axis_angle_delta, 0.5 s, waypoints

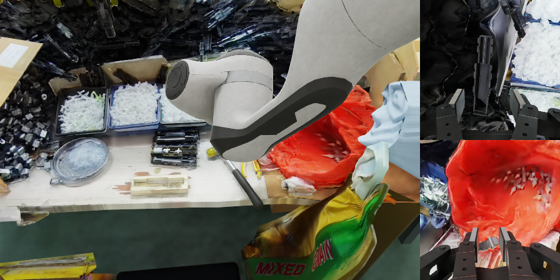R 453 -193 131, 29 -62 -73, -91 -42 1, 22. L 768 191 262, 16 1 -99, -98 -12 -16, 50. Camera -124 -13 727, 69 -4 -72, -8 -100 -2

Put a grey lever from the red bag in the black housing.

right position: 5.3 18.6 -2.3; rotation: -0.02 -0.01 1.00 36.7; gripper: 0.0
left position: 0.0 0.0 0.0; gripper: 5.0
